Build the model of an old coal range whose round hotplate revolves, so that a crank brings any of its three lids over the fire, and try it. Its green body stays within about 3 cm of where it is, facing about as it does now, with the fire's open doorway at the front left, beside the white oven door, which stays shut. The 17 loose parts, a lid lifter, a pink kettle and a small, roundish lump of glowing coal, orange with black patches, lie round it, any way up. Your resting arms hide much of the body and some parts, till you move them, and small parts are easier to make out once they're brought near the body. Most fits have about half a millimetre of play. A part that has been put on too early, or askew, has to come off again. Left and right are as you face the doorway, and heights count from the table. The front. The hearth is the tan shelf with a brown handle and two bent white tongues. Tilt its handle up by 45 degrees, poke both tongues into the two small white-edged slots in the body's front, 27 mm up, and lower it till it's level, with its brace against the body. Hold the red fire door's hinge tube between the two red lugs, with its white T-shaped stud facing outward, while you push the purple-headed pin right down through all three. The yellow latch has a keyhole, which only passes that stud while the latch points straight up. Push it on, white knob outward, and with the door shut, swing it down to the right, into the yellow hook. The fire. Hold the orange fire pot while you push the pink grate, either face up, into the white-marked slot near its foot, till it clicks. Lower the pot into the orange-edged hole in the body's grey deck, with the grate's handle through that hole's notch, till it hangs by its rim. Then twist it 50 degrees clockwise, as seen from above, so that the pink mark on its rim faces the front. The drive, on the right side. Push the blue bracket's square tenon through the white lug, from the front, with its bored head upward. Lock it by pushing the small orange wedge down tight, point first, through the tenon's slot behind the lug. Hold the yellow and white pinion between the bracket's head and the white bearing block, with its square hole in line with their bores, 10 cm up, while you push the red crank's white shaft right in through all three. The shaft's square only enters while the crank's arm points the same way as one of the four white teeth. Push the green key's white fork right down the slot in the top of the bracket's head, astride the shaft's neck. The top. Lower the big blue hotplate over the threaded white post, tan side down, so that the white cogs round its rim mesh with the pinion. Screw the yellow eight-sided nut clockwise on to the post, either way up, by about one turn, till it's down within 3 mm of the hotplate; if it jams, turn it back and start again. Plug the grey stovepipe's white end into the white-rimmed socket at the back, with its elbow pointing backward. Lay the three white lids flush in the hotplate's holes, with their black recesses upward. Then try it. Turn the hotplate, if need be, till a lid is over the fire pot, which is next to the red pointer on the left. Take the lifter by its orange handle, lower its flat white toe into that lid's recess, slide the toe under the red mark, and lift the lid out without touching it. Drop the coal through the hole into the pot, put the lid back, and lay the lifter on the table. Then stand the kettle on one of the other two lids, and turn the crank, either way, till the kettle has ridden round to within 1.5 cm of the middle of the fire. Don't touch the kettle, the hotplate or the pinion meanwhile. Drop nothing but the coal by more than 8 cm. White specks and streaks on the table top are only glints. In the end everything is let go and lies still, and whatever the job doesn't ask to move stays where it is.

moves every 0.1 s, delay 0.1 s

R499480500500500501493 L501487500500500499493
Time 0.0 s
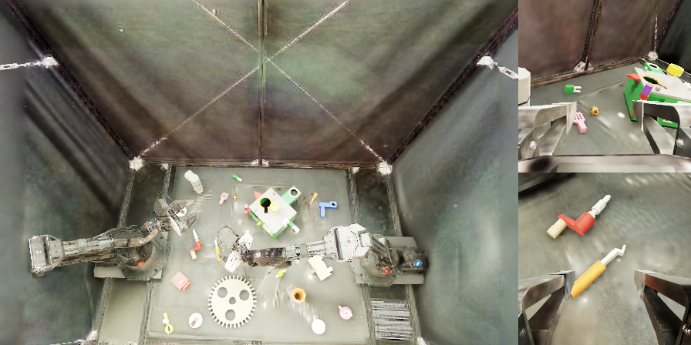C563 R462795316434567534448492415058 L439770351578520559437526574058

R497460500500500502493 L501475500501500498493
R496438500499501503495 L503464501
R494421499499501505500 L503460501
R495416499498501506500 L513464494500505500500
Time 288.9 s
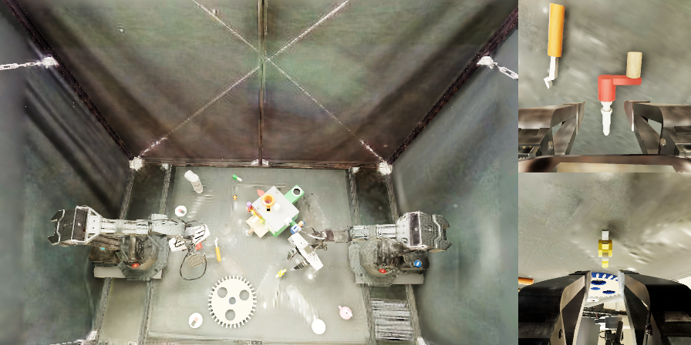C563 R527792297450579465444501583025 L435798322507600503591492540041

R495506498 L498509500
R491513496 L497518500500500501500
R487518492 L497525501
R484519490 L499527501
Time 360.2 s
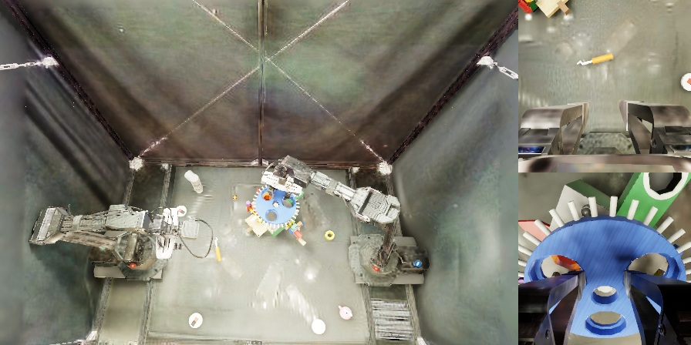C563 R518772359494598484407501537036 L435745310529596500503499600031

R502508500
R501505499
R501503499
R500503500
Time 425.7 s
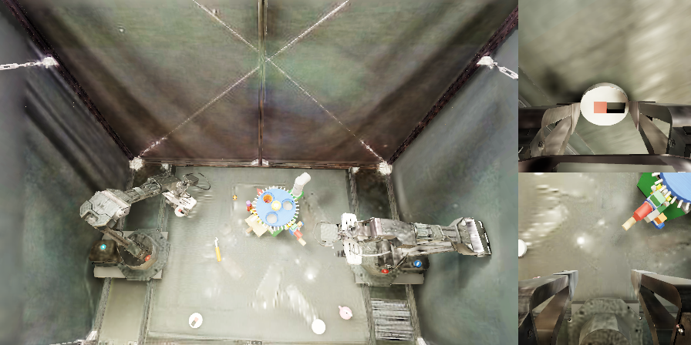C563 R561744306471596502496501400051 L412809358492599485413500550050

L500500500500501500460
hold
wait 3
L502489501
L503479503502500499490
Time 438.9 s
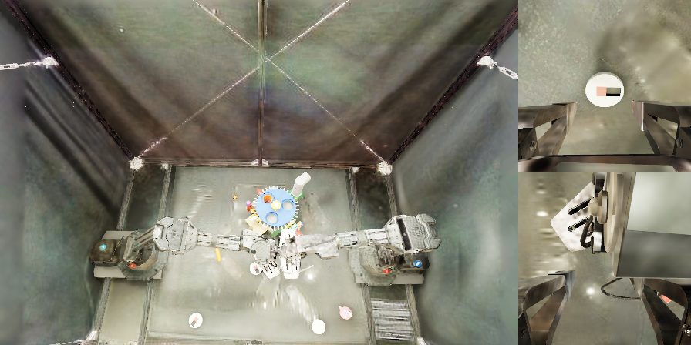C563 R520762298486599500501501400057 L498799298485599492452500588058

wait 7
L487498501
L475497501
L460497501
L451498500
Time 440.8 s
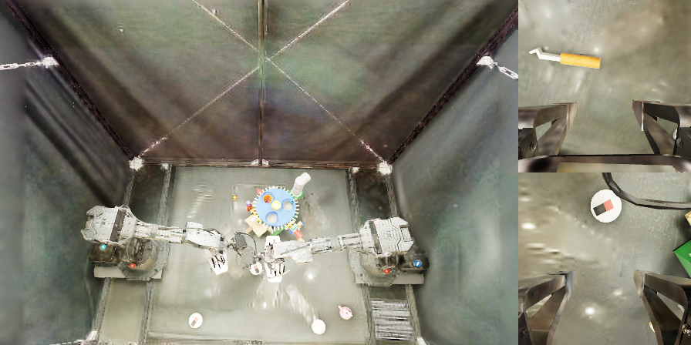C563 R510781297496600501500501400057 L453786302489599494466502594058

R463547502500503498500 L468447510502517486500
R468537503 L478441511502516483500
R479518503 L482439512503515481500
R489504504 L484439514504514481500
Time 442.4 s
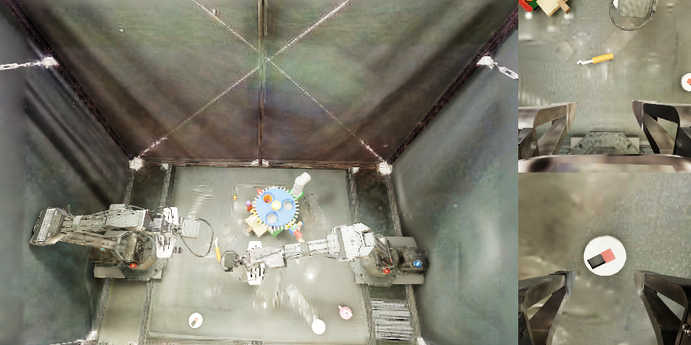C563 R497799297500600501497501400057 L436744310528596500502500600058

R499498500
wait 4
R502510500500500498500
R504522500
R504531500
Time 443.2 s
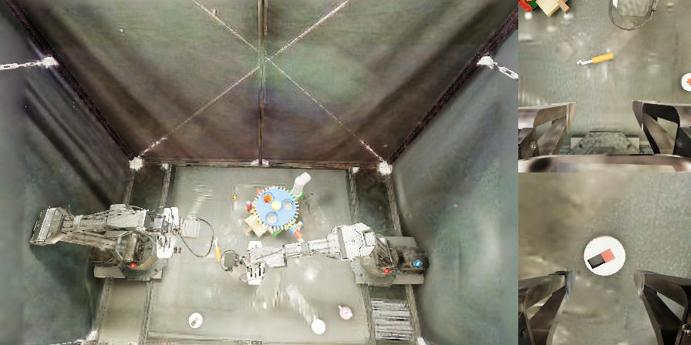C563 R496799297499600501497501400057 L436745310528596500502500600058

R506539500500501496500
R505533500500501496500
R504524500500500497500
R505517500
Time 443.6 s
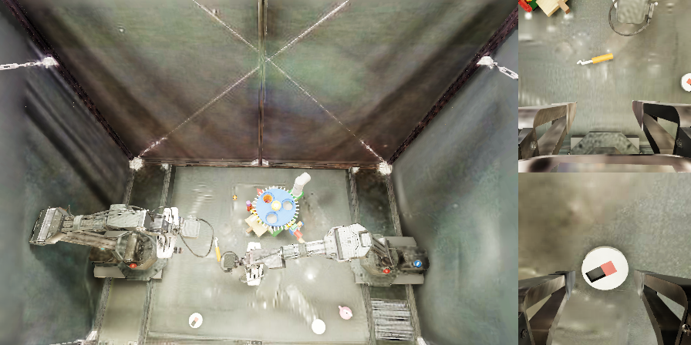C563 R495805297497600501497501400057 L436745310528596500502500600058

R506516500
R507515500500500497500
R507515500500500497500
R508515500500500496500
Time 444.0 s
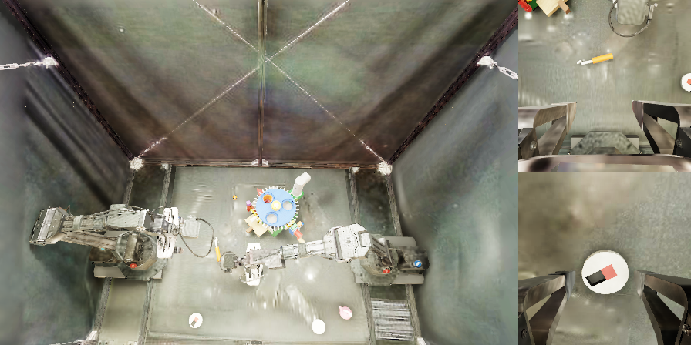C563 R494805297496600501497501400057 L436745310528596500502500600058

R508514500500500496500
R507511500500500497500
R505507500
R502504500
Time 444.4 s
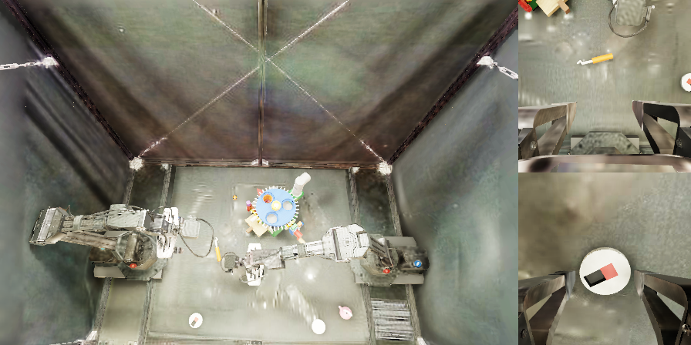C563 R496808297499600501497501400057 L436745310528596500502500600058

R501502500
hold
hold
R500500500500500500460
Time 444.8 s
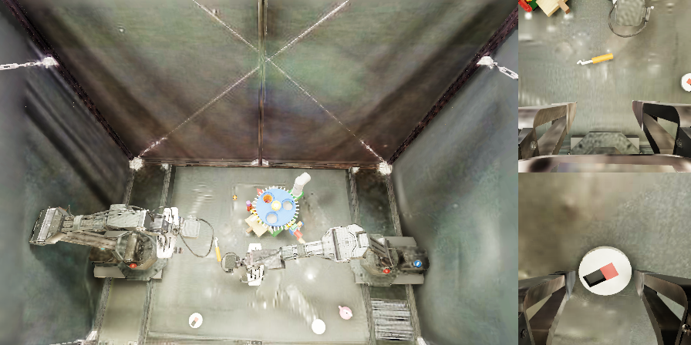C563 R496809297500600501497501400057 L436745310528596500502500600058

R500500500500500500460
R500500501500500500460
R500500500500500500460
R500500500500500500460
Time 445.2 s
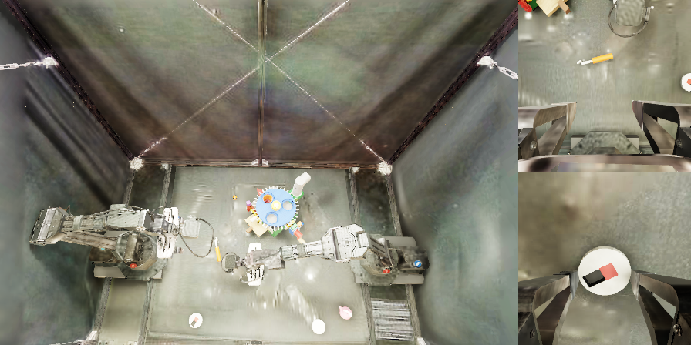C563 R496809297500600501497501400049 L436745310528596500502500600058

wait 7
R498487500500501501490
R496474500
R499460502499509503490
R500447505499517506490
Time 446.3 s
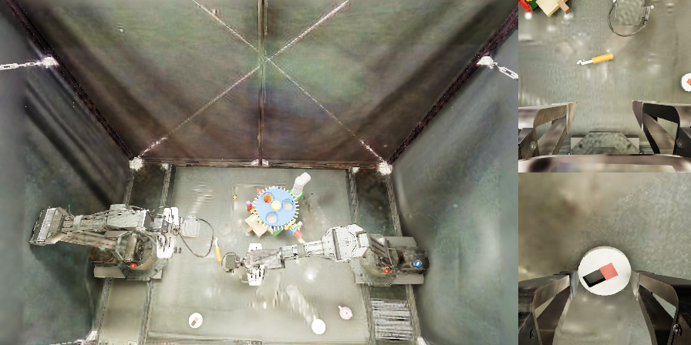C563 R497807297502600501496501400049 L436745310528596500502500600058

R504440512499528508490
R510440519498536507490
R515447526498540506490
R519452531498541505490
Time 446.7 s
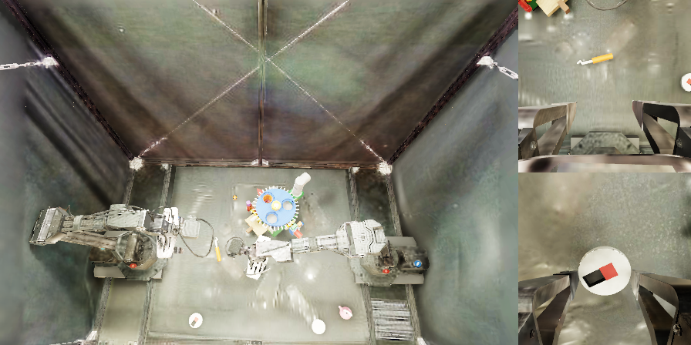C563 R499790301496600501460499408049 L436745310528596500502500600058

R522460534498541504490
R523465536498541503490
R524472538497541502490
R525476539497540502490
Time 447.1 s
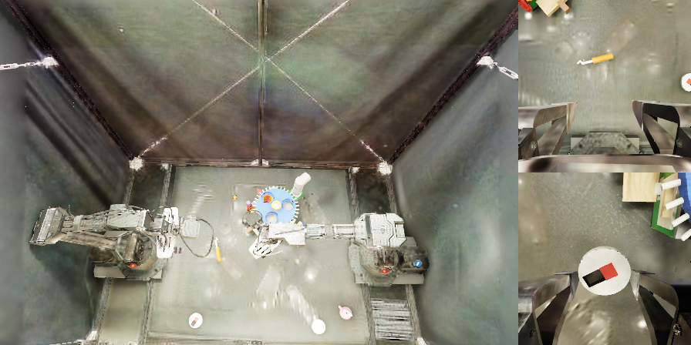C563 R507778313493600501420495441049 L436745310528596500502500600058

R525480540498541501490
R526483539498541500490
R525486539498541500490
R525487540498541500490
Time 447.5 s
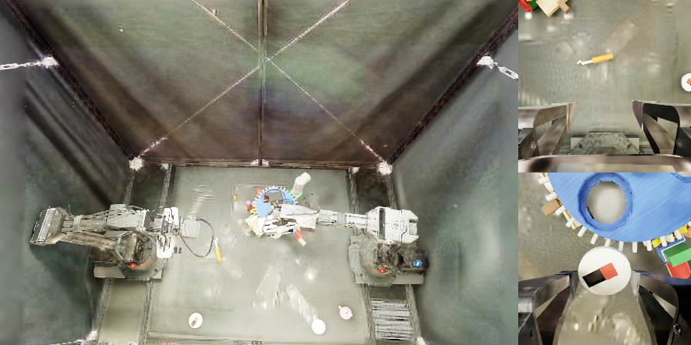C563 R516773327494600501401494489049 L436745310528596500502500600058

R524491540498541499490
R524493540498541499490
R520500541498540498490
R516505543498540497490
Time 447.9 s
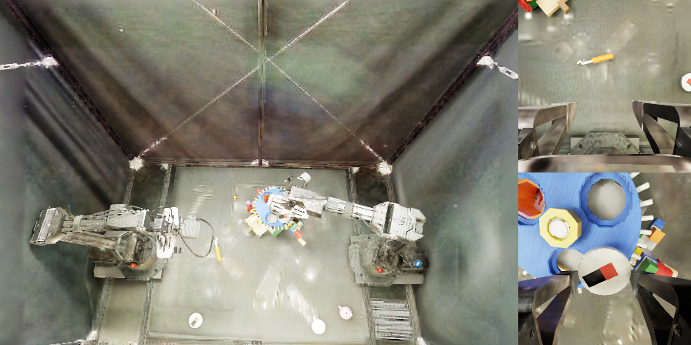C563 R524771342496600501409495541049 L436745310528596500502500600058

R511509537497536496490
R505511531497532496490
R501507519499519497490
R498502509500507499490
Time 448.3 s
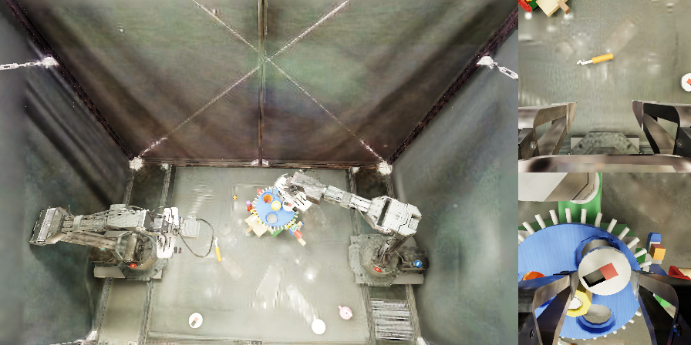C563 R529774354500600499434501576049 L436745310528596500502500600058

R497499503
R498499502
R498499502
R498498502
R498499502
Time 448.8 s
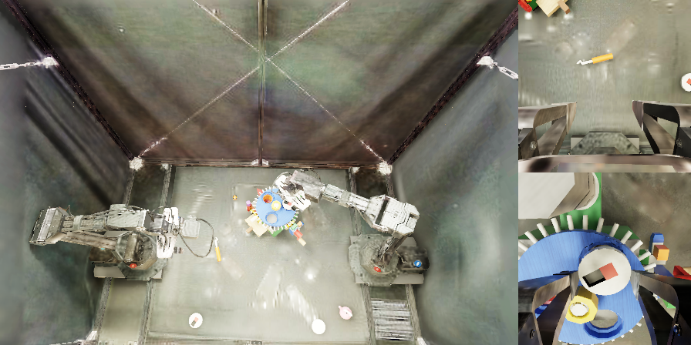C563 R528774355501600499437501578049 L436745310528596500502500600058

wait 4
R501502500
R501503499500499499490
R502505498
R503506498499498498490
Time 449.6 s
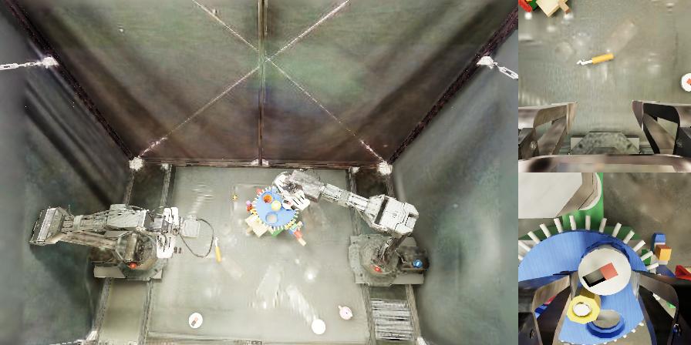C563 R528774355501600499437501578049 L436744310528596500502500600058

R502505498
R502505497
R502504497
R502504498
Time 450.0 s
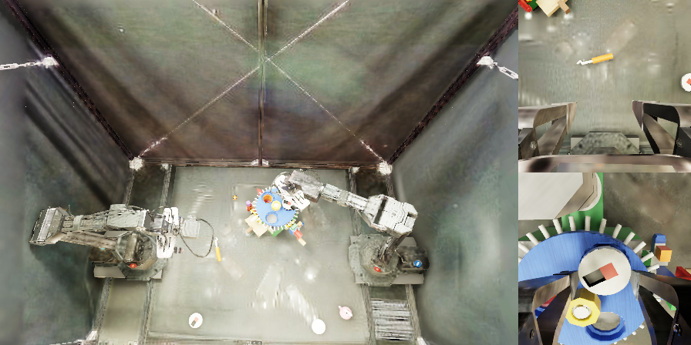C563 R528775355501600499437502578049 L436744310528596500502500600058

R502505497
R502506497
R502506497
R502506497
R502505497
R502505497
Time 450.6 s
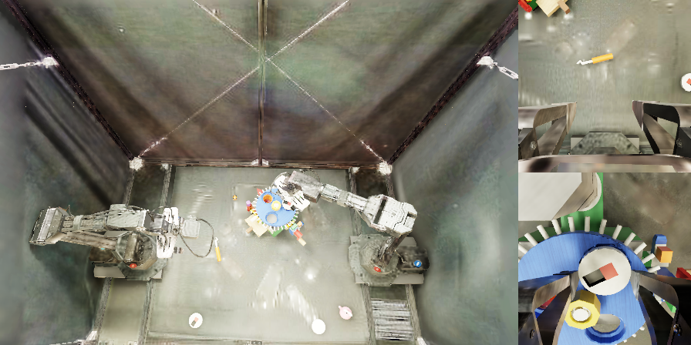C563 R528776355502600499437502578049 L436744310528596500502500600058

R502505498
R501505497
R501504498
R500503499500499500490
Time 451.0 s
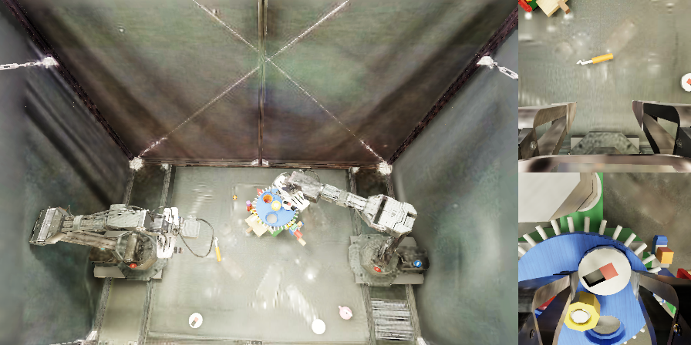C563 R528777355502600499437502577049 L436744310528596500502500600058

R500502498
R501502498
R501502498
R501502498
R501502498
R501502498
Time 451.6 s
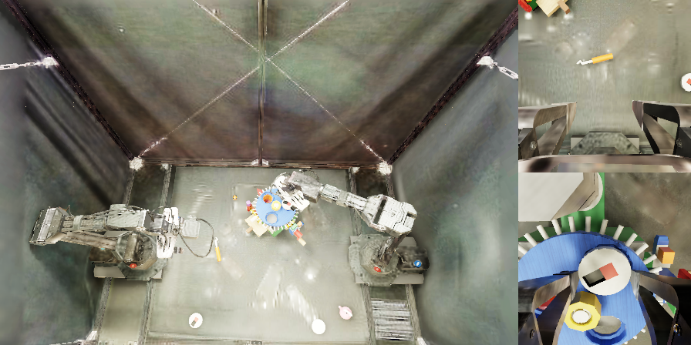C563 R528777355501600499437501577049 L436744310528596500502500600058

hold
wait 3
R500500499
R500500500
R500500500500500500514
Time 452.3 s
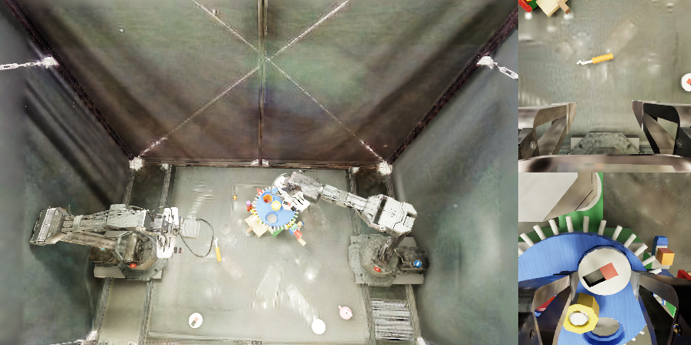C563 R528777355502600499436502577049 L436744310528596500502500600058

R500500501500500500509
R500501501500500500508
hold
hold
